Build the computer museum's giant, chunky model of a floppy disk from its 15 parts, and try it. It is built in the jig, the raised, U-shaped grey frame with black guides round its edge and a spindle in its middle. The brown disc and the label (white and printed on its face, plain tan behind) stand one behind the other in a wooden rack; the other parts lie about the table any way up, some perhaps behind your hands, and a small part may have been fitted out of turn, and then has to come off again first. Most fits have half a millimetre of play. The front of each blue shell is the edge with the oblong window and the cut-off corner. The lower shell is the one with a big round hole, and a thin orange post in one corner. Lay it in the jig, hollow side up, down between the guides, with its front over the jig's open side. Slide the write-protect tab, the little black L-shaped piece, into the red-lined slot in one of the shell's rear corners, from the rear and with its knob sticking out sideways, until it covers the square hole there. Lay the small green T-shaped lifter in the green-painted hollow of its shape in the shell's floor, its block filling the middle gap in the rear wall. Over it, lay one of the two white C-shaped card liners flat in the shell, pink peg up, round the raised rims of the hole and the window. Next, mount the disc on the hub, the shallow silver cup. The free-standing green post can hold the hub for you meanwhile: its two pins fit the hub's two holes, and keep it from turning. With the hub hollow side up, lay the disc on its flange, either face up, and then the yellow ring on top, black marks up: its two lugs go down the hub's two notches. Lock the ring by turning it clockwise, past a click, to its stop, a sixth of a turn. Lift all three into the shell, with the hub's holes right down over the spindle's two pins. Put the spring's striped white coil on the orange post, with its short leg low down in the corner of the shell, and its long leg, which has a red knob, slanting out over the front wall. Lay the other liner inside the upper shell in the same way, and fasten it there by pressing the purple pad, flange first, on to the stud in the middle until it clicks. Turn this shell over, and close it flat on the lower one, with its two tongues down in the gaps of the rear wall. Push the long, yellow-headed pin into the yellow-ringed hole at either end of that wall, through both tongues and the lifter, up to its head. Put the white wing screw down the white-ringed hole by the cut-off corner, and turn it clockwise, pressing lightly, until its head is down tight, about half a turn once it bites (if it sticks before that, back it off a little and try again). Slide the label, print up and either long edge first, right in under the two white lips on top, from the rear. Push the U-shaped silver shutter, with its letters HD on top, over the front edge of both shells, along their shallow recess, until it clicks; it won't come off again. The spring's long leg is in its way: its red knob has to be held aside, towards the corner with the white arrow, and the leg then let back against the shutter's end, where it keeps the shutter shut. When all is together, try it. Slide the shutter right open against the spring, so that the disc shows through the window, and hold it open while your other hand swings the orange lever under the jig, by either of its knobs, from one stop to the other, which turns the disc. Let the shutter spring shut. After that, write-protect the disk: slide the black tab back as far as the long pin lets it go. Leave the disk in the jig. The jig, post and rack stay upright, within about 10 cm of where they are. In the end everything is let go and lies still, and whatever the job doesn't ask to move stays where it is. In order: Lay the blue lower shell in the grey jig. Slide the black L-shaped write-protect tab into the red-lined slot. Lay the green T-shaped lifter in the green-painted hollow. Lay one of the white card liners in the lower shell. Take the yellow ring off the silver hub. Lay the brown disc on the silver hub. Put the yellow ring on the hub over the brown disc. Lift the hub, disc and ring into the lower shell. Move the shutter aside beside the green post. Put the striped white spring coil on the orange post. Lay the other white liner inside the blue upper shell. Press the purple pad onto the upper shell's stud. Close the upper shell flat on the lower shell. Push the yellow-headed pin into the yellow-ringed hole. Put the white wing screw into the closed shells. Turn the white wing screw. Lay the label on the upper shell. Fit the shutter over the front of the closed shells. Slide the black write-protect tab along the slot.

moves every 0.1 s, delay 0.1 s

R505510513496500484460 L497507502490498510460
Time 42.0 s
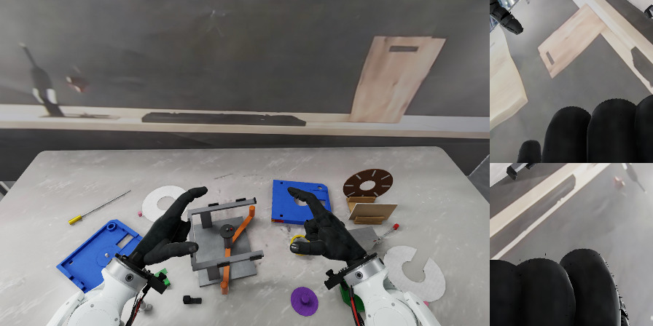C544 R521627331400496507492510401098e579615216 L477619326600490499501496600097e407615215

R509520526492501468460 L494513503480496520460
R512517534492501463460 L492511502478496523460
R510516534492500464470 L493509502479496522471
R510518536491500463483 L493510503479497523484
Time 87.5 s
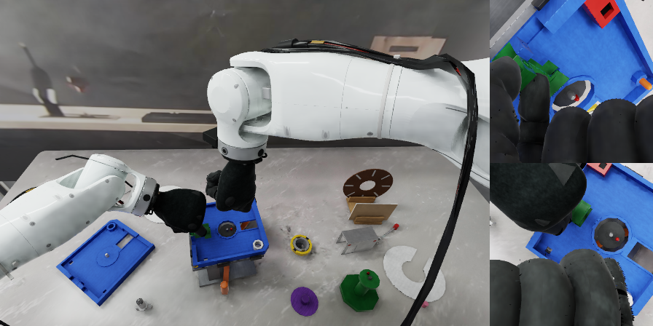C544 R487608347489567573514428568067e562534298 L465646340497600499597503523007e389587270

Le498495502
Le498494502
L498501501
hold
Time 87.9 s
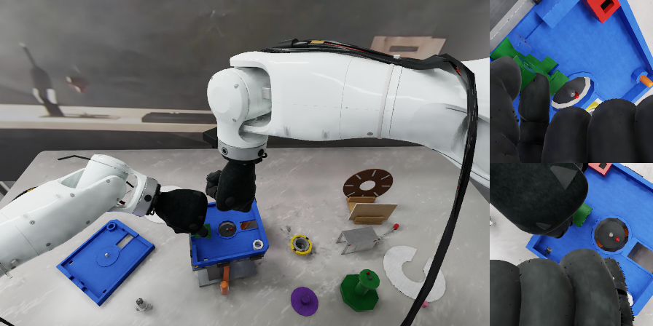C544 R487608347489567573514428568067e562534298 L465646340497600499597503522007e389586271

hold
hold
hold
L500502500
L500504499
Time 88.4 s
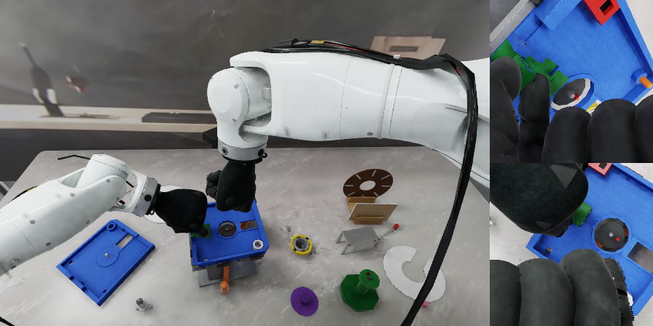C544 R487608347489567573514428568067e562534298 L465646340497600499597503522007e389586271

L500505499
L500505499e498492504
L500504499e498492504
L497503500
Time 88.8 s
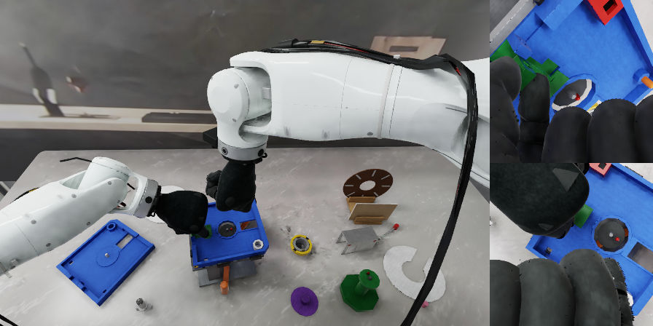C544 R487608347489567573514428568067e562534298 L465647340498600499597502522007e388585271

L498501500
hold
hold
hold
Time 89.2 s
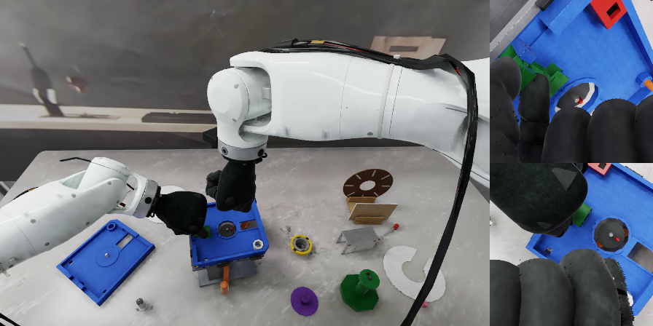C544 R487608347489567573514428568067e562534298 L465648340498600499597503522007e388584272

hold
L500503500
L499506500500500501497
L499507500
L500508500
L500505500e499495503
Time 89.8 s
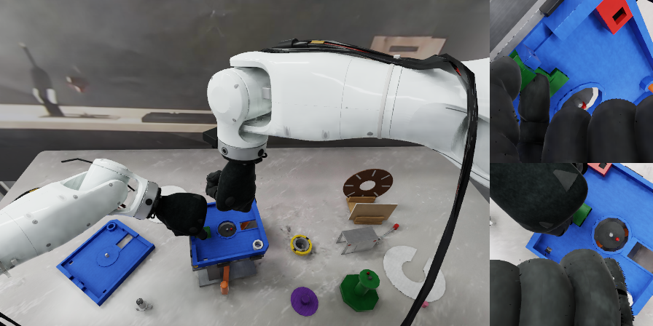C544 R487608347489567573514428568067e562534298 L464650340497600499597503522007e388584272

L500503500e499494503
L498501500
hold
hold
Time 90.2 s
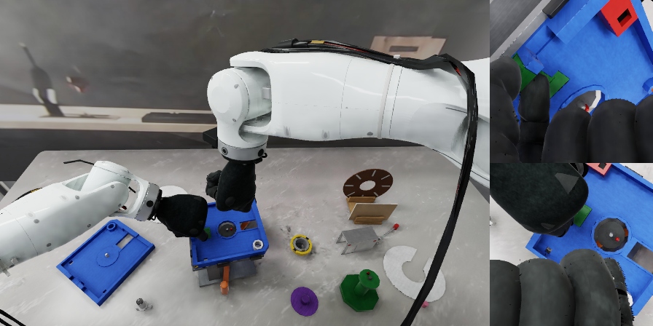C544 R487608347489567573514428568067e562534298 L465650340497600499597503522007e388583272

hold
L499500500500500500514
L499500500500500500507
L500500500
L501500500
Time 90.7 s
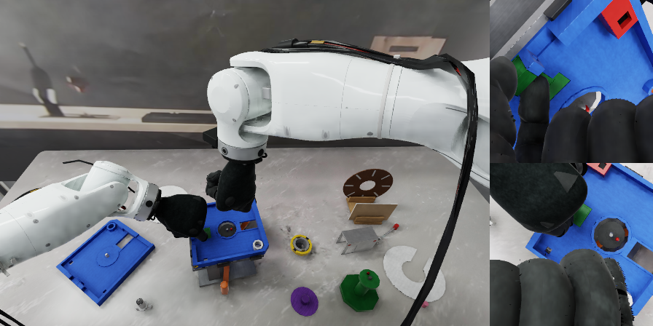C544 R487608347489567573514428568067e562534298 L464650340497600499597503522010e388583272

hold
hold
L501499502500501500514
L500498503500501500514
L500498503500500500506
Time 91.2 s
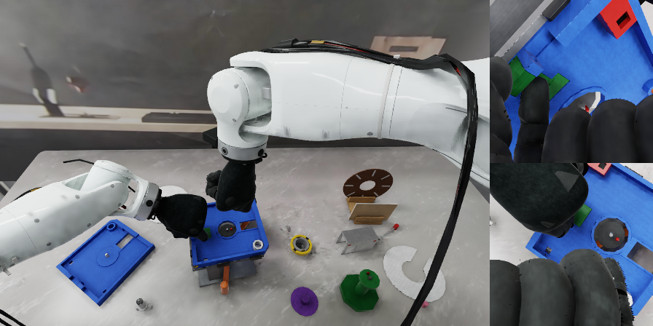C544 R487608347489567573514428568067e562534298 L464650341497600499598503522020e388583273

L499498502
L500489501
L500479501e494485503
L500473503e492482503
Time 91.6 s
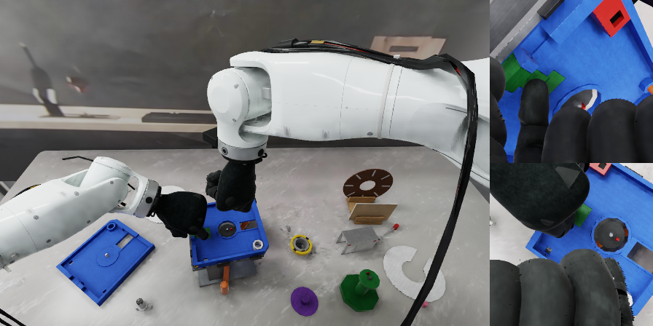C544 R487608347489567573514428568067e562534298 L465646341497600498597503522020e388581273

L498474502
L499485500
L500494501
hold
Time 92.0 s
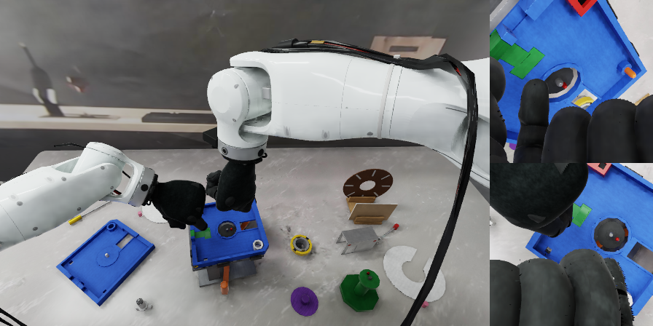C544 R487608347489567573514428568067e563534298 L464640341497600499598504522020e386577274

hold
R526510492495514505463
R552520483489528510463
R567526477485533512485
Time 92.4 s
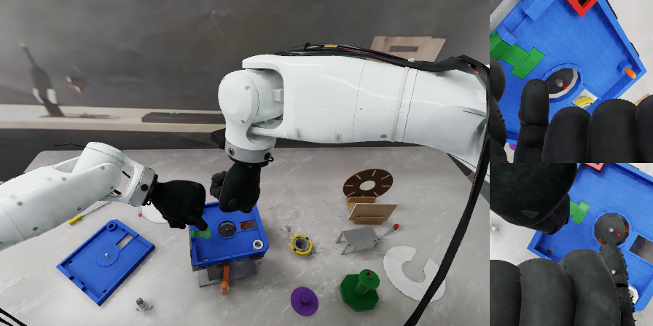C544 R497611345498572570533435568028e572537294 L464640341496600499598504522020e386577274

R564525474485532512500
R564524476486532511500
R564523476486532511500
R565523475487531511500
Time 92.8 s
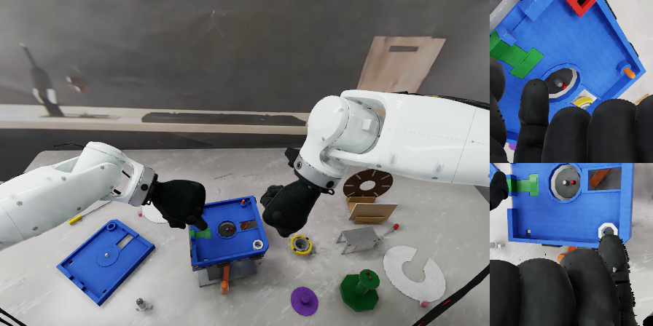C544 R523621336513585551572457554029e598546280 L464640341497600499598504522020e386577274

R566523476487531511500
R565523476486531511500
R565524476486531510500
R565526476487531510500
